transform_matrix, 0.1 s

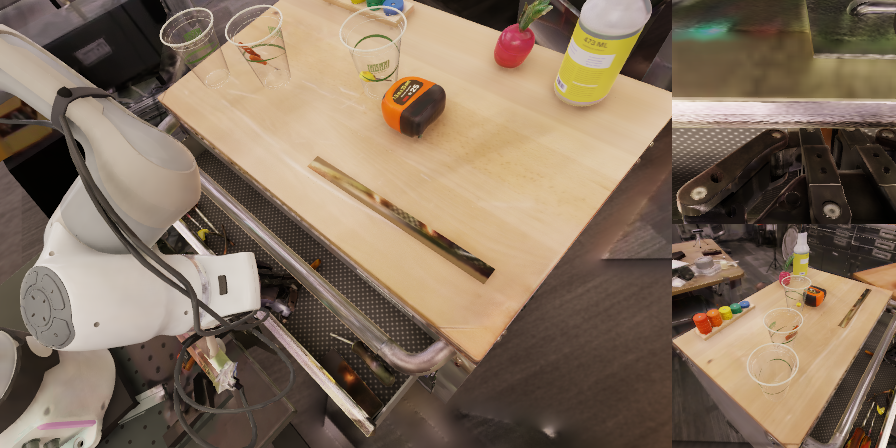R 330 -96 -105, 48 0 -88, -4 100 -1, 9. Camera 320 -372 451, 20 46 -86, 71 -68 -20
matrix: -0.878 -0.037 0.477 0.330 -0.039 0.999 0.005 -0.096 -0.477 -0.015 -0.879 -0.105; gripper: 0.009

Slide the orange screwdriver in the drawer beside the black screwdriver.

matrix: -0.884 -0.055 0.463 0.329 -0.050 0.999 0.021 -0.101 -0.464 -0.004 -0.886 -0.104; gripper: 0.000
